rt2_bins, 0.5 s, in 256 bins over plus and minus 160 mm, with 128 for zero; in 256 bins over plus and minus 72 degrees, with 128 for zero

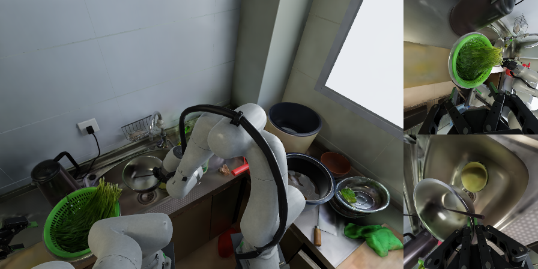R 383 180 52, 23 37 -90, -47 -77 -43, 11. L 84 620 245, 40 -45 -80, 53 -59 61, 88. Camera -316 56 1079, 70 -10 -71, -14 -99 0

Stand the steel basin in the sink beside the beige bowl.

0 161 184 43 128 128 162 255 128 128 128 128 128 128 0
